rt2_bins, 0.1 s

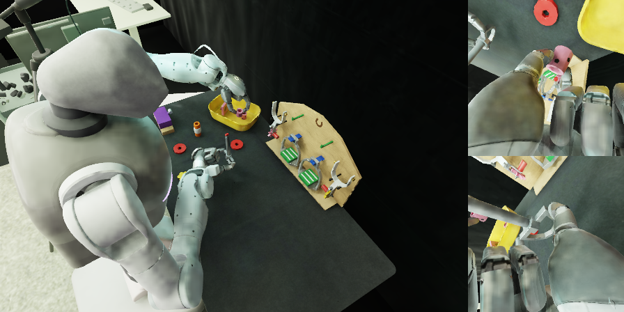R 407 38 99, 100 1 -7, 0 -100 -9, 64, tips -58 -60 202, -56 -139 201, -27 -79 96, -7 -82 91, 12 -87 82. L 553 192 149, -3 -23 -97, 98 -21 2, 25, tips -49 78 194, -50 114 195, -26 79 97, -7 82 92, 11 86 82. Camera 86 -554 926, 32 54 -78, 86 -51 0

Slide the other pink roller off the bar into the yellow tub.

0 128 128 128 128 128 128 198 128 128 128 128 128 128 128 128 128 128 128 128 128 128 128 135 154 110 140 127 141 255 128 128 128 128 128 128 128 128 128 128 128 128 128 128 128
